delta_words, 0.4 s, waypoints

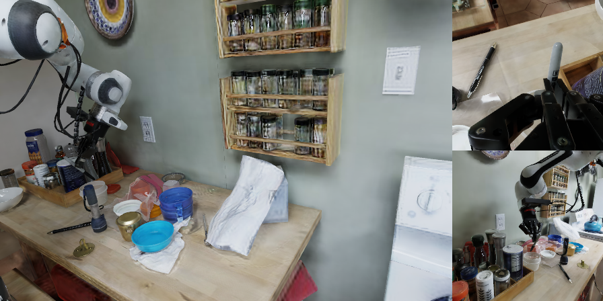R -544 351 937, -50 79 -35, -61 -4 79, 11. Camera 517, -3 34 94, 100 8 0

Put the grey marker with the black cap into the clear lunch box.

R left 2 up 5 away 2 tipnear 3 cw 1 tipleft 1 close 11
